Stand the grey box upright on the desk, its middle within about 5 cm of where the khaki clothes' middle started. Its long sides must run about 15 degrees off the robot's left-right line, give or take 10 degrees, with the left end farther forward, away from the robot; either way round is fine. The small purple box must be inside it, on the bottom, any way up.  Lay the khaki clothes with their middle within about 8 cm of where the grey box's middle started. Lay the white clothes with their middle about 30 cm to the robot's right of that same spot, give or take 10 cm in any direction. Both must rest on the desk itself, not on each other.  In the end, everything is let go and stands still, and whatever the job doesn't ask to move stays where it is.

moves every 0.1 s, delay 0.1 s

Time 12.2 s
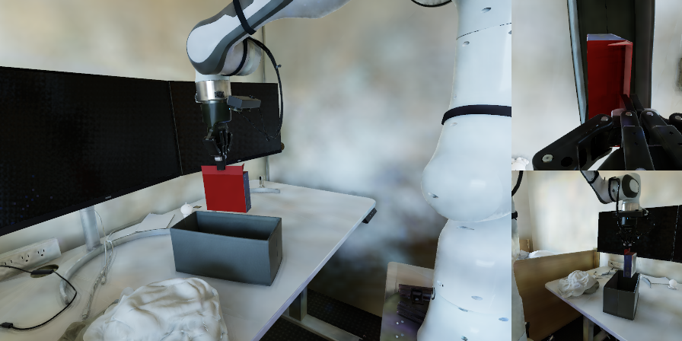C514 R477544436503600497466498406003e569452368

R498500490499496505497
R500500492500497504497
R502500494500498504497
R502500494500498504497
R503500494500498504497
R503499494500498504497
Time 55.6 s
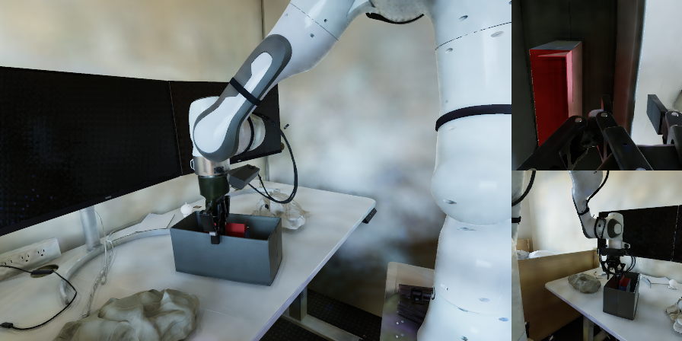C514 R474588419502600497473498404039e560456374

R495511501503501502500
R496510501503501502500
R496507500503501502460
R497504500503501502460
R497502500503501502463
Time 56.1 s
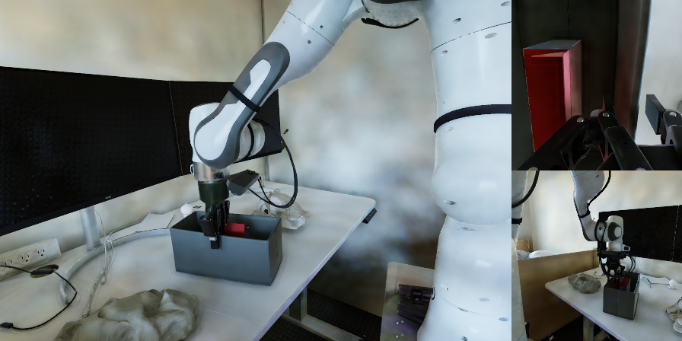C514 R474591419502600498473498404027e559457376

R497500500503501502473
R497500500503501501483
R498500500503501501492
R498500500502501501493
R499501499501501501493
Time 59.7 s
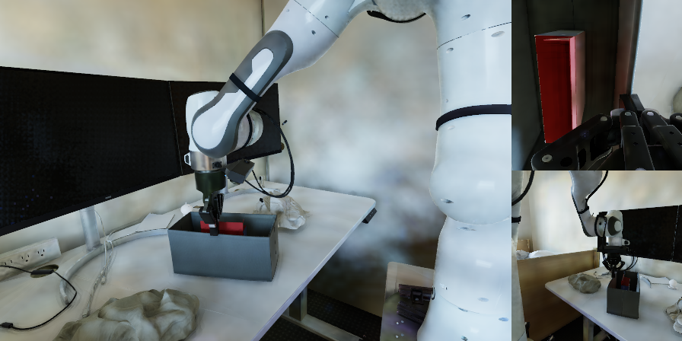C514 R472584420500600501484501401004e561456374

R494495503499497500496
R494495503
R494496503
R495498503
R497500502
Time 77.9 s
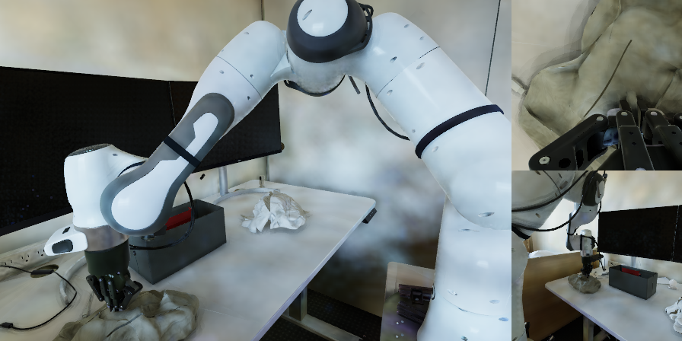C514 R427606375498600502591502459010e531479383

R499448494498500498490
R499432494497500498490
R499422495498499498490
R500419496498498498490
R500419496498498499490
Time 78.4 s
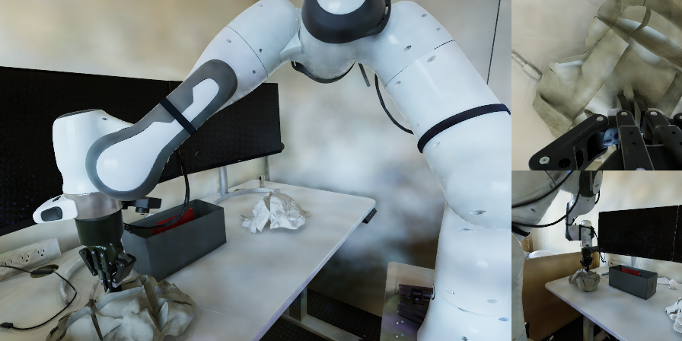C514 R427583374500600503591501458010e538472380

R500420496497498499490
R502421498497498499490
R503422501497497499490
R506422505496496499490
R508423508496495500490
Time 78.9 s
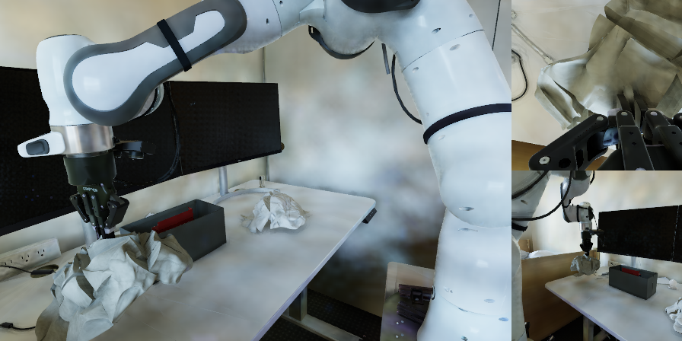C514 R429558375500600504591501458010e545464375

R513424513496494500490
R516426517496493500490
R519429519496493500490
R519431519496493500490
R516442515495493500490
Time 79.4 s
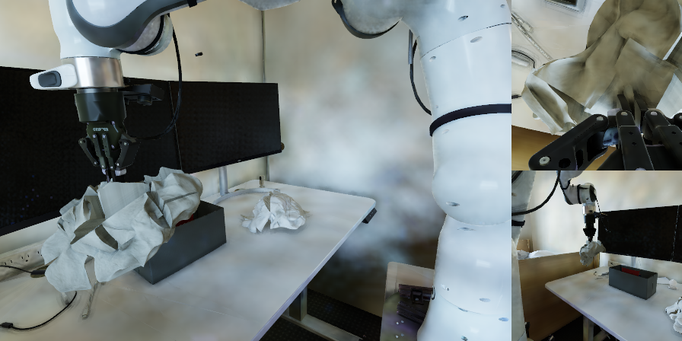C514 R435533384501600504592501461010e553458371

R512452510495493500490
R506468503495494501490
R501481498495495501490
R497489494495496501490
R496492493495496501490
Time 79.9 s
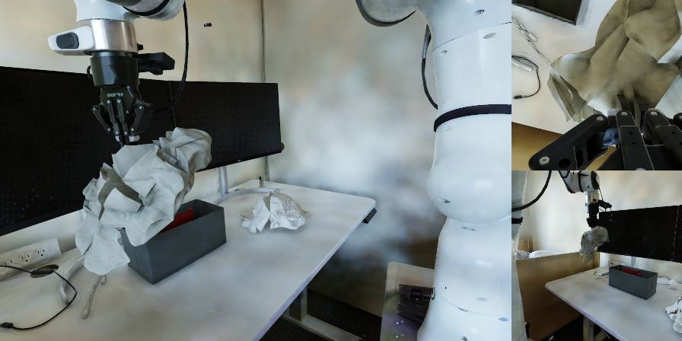C514 R439523388501600504593501464010e557456368

R496493494495497501490
R496493494495497501490
R496493496496497501490
R497494498497498500490
R497497499
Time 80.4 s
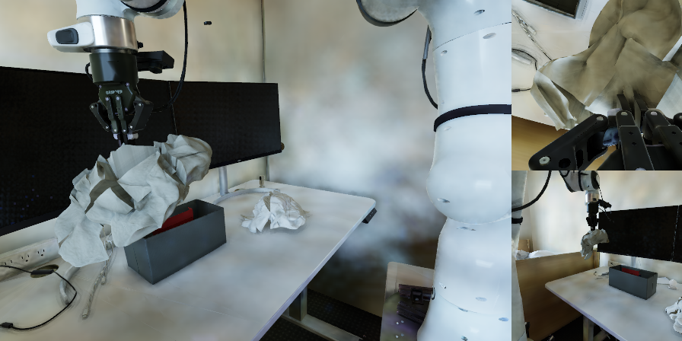C514 R439521387500600501594500466010e557456369

R497499499
R496502499
R497503500
R498503500
hold
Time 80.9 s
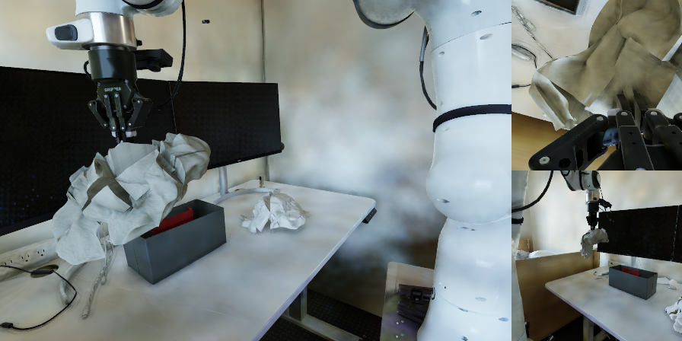C514 R438521386500600499594499467010e557456370

hold
hold
hold
hold
hold
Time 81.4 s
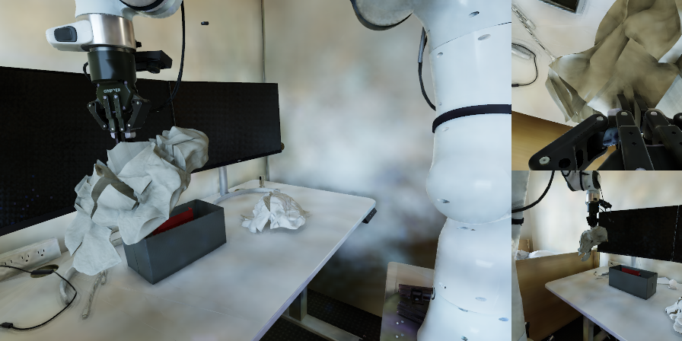C514 R438521386500600499594499467010e556457370

hold
hold
hold
hold
hold
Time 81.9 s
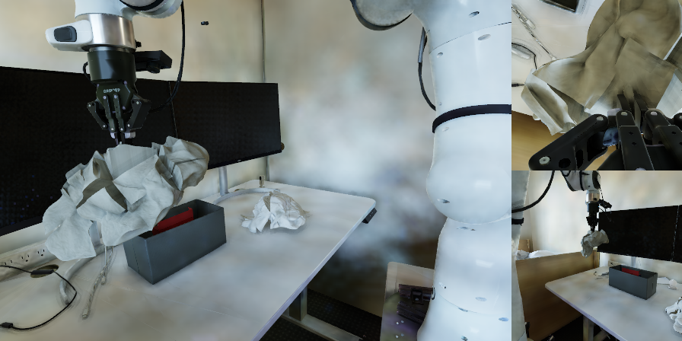C514 R438521386500600499594499467010e556457370

R501499502
R501499502
R501499502
hold
hold
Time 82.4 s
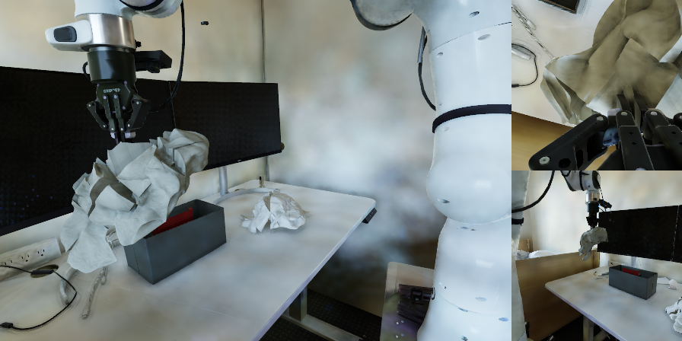C514 R438521386500600499594499467010e556457370

hold
hold
hold
hold
hold
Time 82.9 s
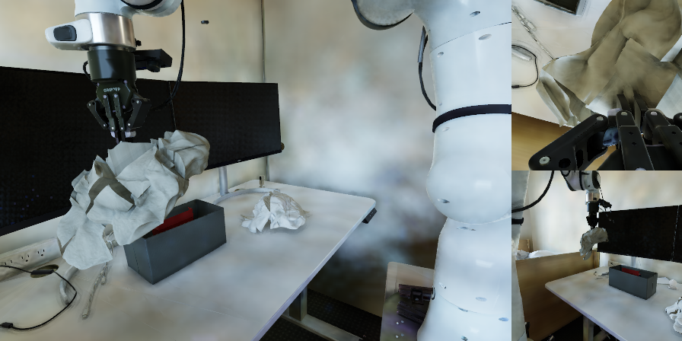C514 R438521386501600500594499467010e557456370

hold
hold
hold
hold
hold
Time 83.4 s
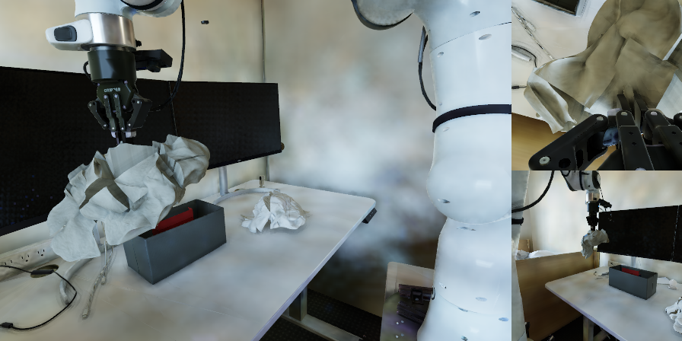C514 R438521387501600500594499466010e557456370

hold
hold
hold
hold
hold
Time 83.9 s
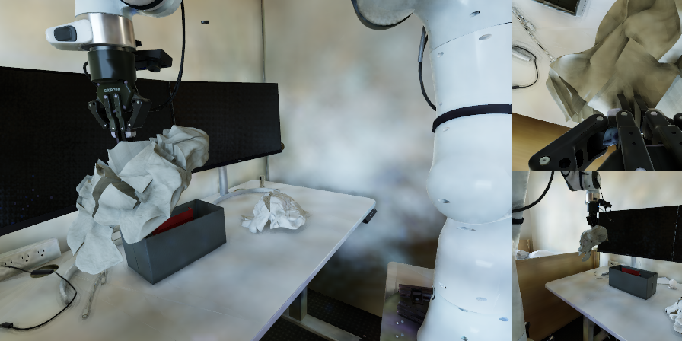C514 R438521386501600500594499467010e557456370

hold
hold
hold
hold
hold
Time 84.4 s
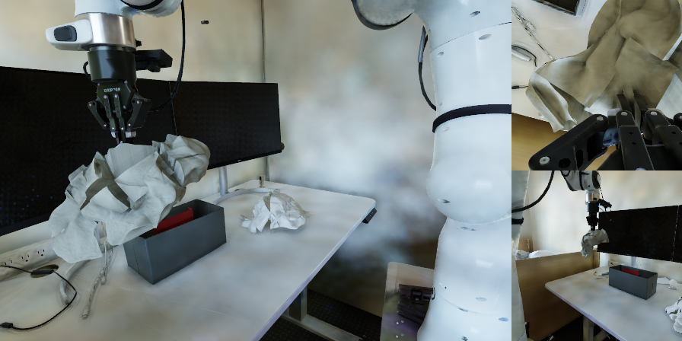C514 R438521386501600500594499467010e557456370

hold
hold
R507501507500499500490
R513501515500498500490
R523502526500496500490
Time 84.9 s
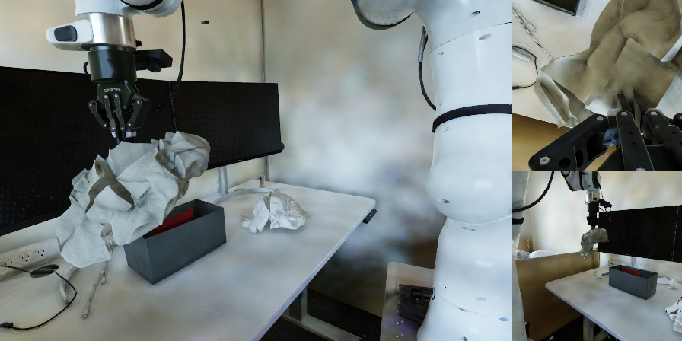C514 R439521389501600501594499467010e558456369

R531503533499494500490
R536504536499493501490
R538504536499493501490
R537505535500493502490
R537506534500493502490
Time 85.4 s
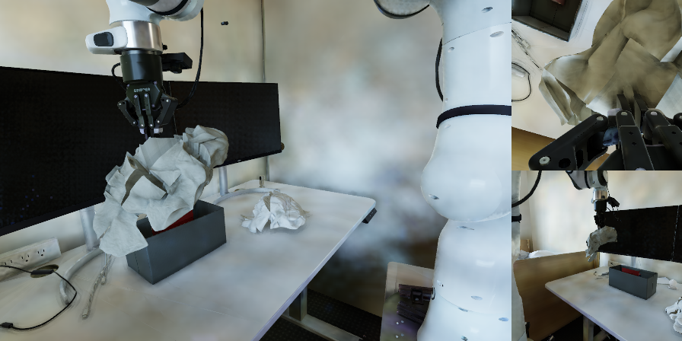C514 R451521403502600500596498473010e563453366

R528506524500494502490
R527506524499494502490
R527506525499494502490
R530507530499493502490
R524506524499494503490
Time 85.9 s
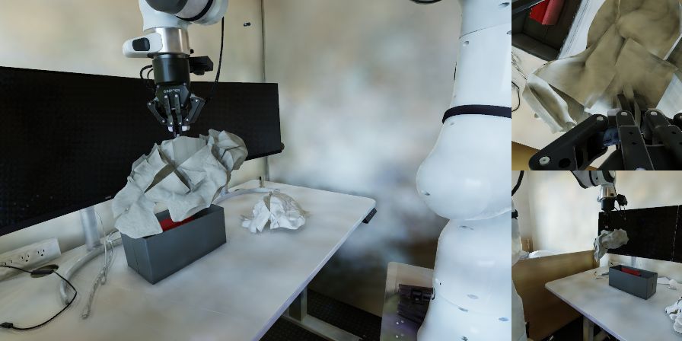C514 R461521413503600501597498478010e568451363

R525507525499494503490
R526508526499494503490
R530509530499493502490
R524508524499494502490
R520519520499495502490
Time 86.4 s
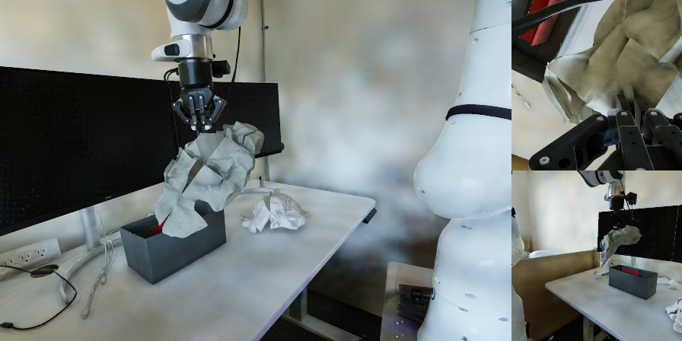C514 R471522425503600501599498483010e571450361

R516531516499495503490
R516541515499495503490
R512549510499496502490
R508552505499497502490
R503554500499497502490
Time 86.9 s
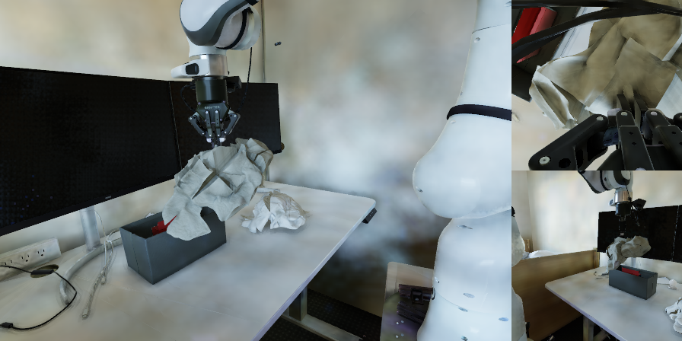C514 R477534431502600501599498486010e572450361

R500543498499498502490
R498544498499498502490
R496546499499498502490
R495552499499498502490
R495545498
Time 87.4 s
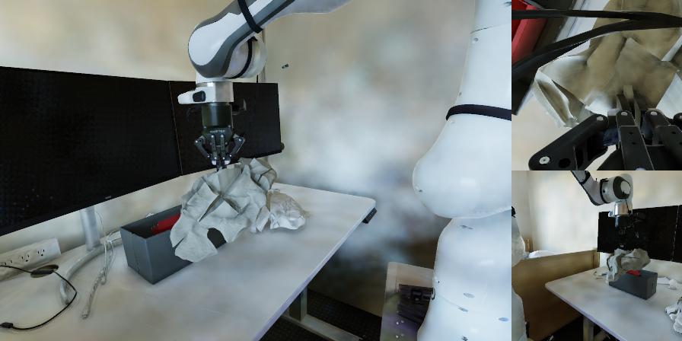C514 R478549431501600501599499486010e571451363

R496547500
R497548501
R498552503
R497544501
R501544506
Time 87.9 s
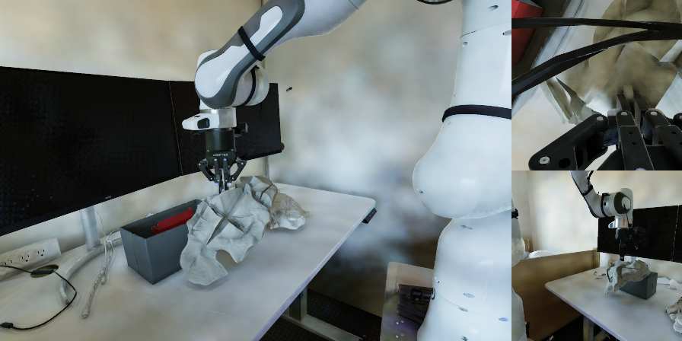C514 R479565432501600500599499488010e569452369

R504544512
R508547516
R507540513
R507543512
R506545512
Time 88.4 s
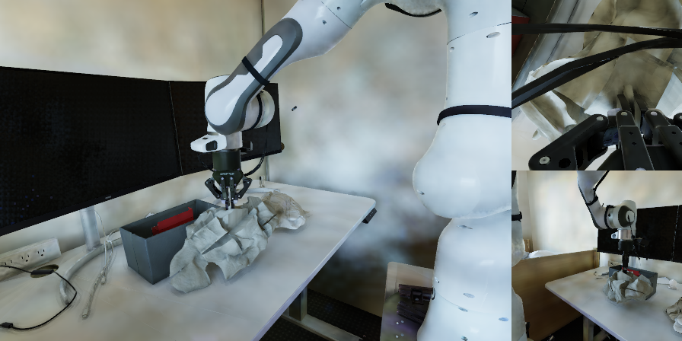C514 R482577436501600500599499488010e567454376

R507549513
R506542509
R503545504
R500544501
R498543499
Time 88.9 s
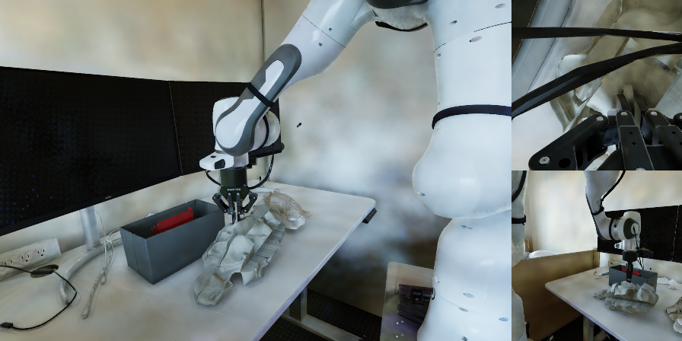C514 R485591441501600501599499488010e565458384

R497540497
R496536495
R495531494
R494527493
R494524493
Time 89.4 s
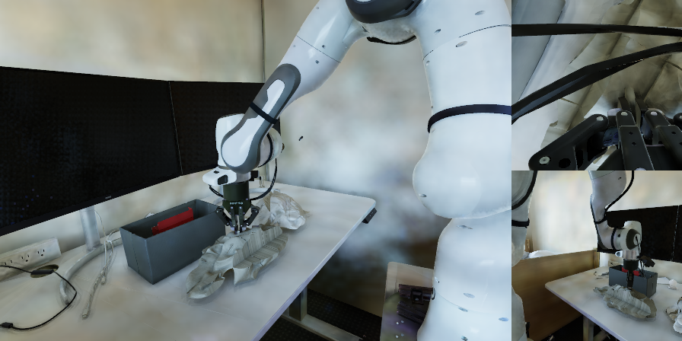C514 R486599442501600501599499488010e563461390

R494522494
R495521494
R495521494
R495521494
R496520494
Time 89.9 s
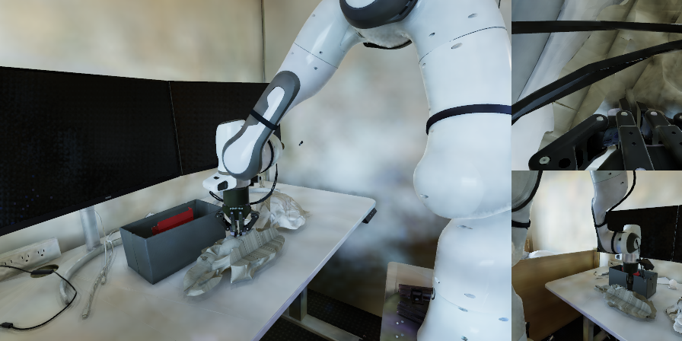C514 R486602442500600501599500488010e562463391

R496518493
R496517493498500500530
R497516493498500500530
R497516493498500500529
R496516492498500500520
